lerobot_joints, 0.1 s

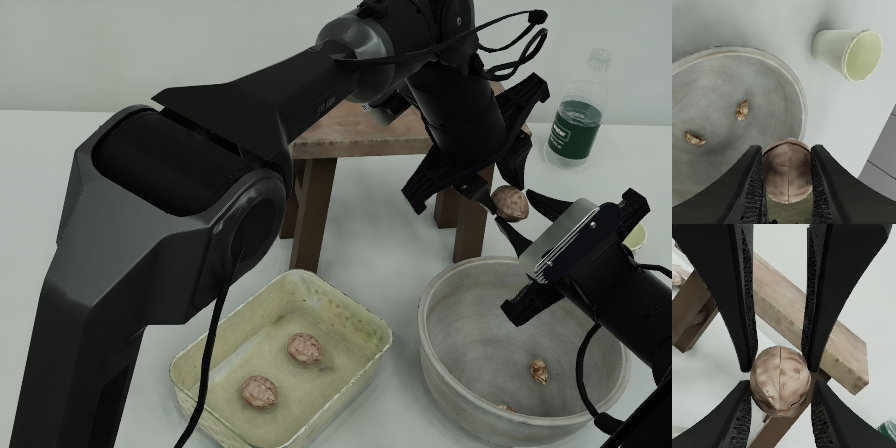R joints 48 91 -24 34 -56 -50, 322 -90 208, 92 36 -16, 38 -73 56, 31. L joints -41 113 -104 -20 58 -61, 340 -67 225, 14 -54 -83, 40 -74 54, 25. Camera -234 214 718, 72 -17 -68, -12 -98 13
{"right_j1.pos": 48.3, "right_j2.pos": 91.2, "right_j3.pos": -24.2, "right_j4.pos": 33.6, "right_j5.pos": -55.6, "right_j6.pos": -50.3, "right_grip.pos": 31, "left_j1.pos": -41.4, "left_j2.pos": 113.2, "left_j3.pos": -104.1, "left_j4.pos": -19.6, "left_j5.pos": 57.7, "left_j6.pos": -60.7, "left_grip.pos": 25}

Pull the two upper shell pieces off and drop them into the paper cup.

{"right_j1.pos": 48.7, "right_j2.pos": 91.3, "right_j3.pos": -24.2, "right_j4.pos": 35.6, "right_j5.pos": -55.1, "right_j6.pos": -51.2, "right_grip.pos": 19, "left_j1.pos": -41.2, "left_j2.pos": 110.9, "left_j3.pos": -104.5, "left_j4.pos": -19.2, "left_j5.pos": 60.1, "left_j6.pos": -61.2, "left_grip.pos": 16}
